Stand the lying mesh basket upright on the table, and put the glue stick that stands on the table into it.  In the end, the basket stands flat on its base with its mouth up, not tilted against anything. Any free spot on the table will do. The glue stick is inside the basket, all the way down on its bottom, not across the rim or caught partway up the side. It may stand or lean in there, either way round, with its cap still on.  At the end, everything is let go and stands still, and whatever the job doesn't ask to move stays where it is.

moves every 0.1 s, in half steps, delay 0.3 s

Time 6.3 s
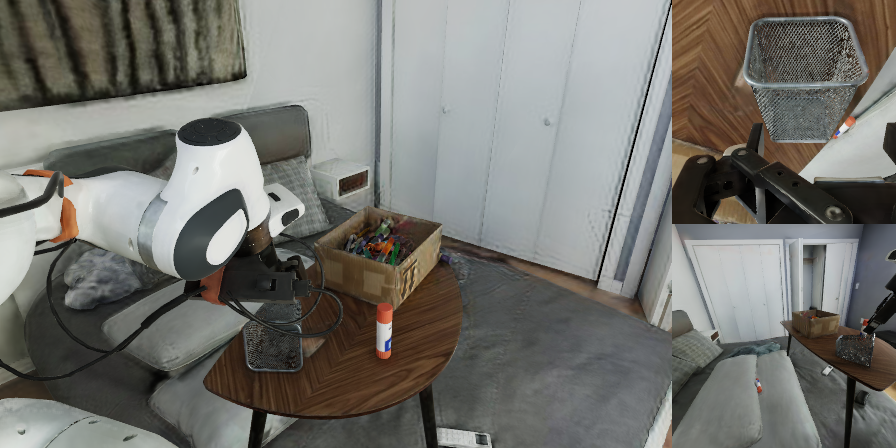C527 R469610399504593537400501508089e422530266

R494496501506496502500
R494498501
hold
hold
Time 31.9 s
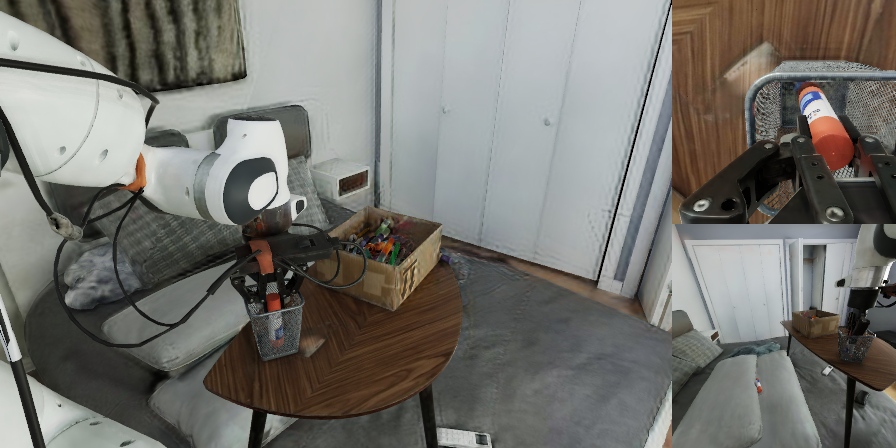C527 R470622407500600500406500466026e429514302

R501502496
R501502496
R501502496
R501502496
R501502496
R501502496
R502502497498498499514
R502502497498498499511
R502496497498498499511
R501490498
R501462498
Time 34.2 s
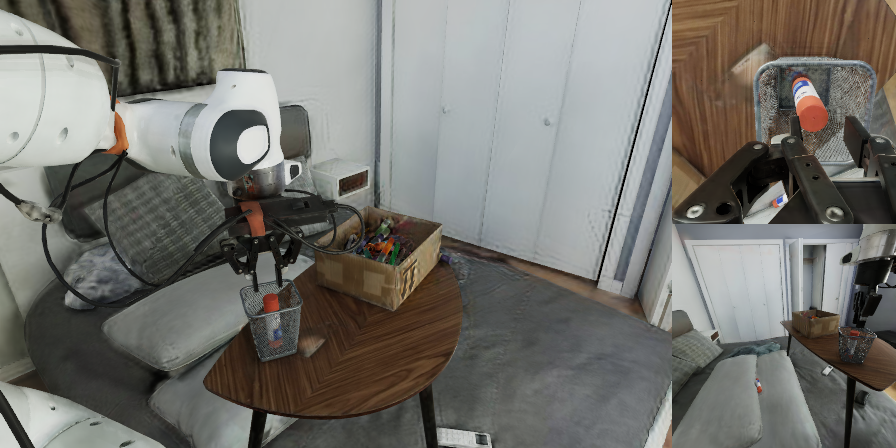C527 R469605406500600500406500466038e426516296

R508500503
R504502501
hold
hold
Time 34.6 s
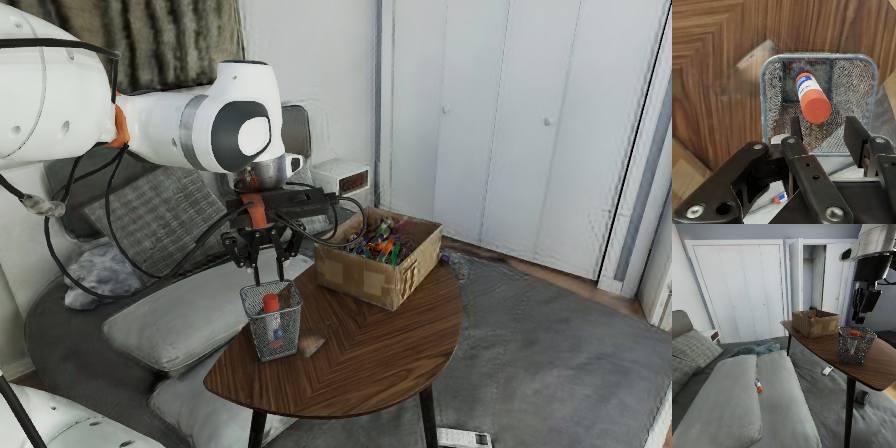C527 R470603407500600500406500466038e426516296

hold
hold
hold
hold
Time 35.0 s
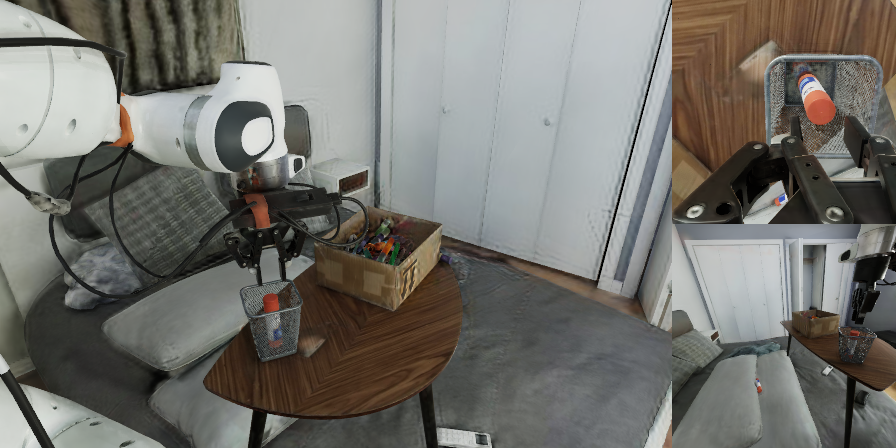C527 R470604407500600499406500466038e426516297

hold
hold
hold
hold
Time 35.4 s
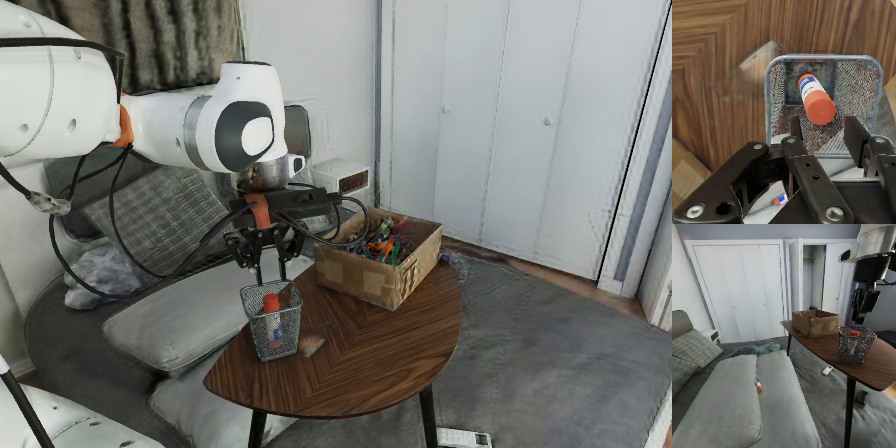C527 R470604407500600499406500465038e426516297

hold
hold
hold
hold
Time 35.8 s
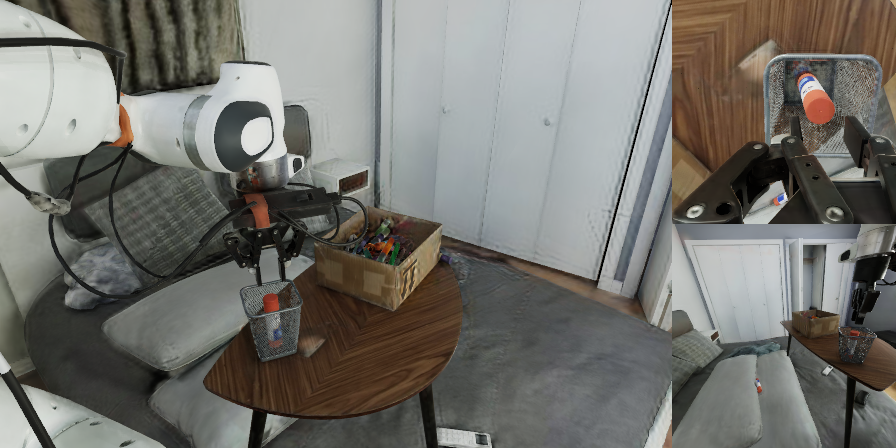C527 R470604407500600499406500465038e427516297

hold
hold
hold
hold
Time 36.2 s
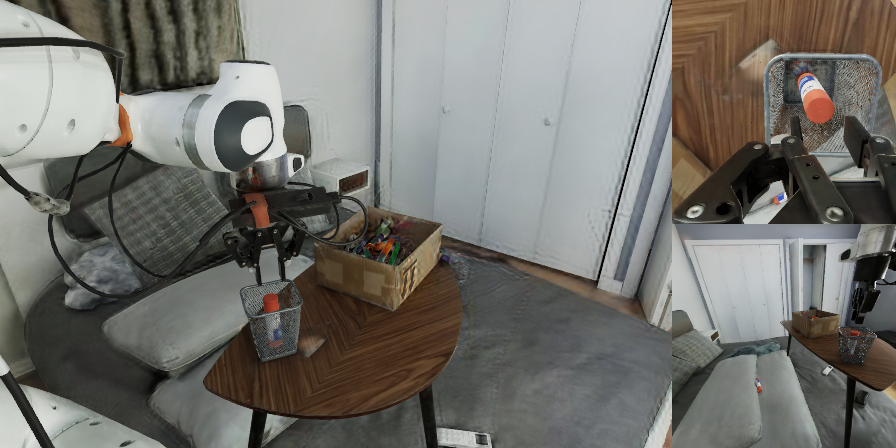C527 R470603407500600500406500465038e427516297

done
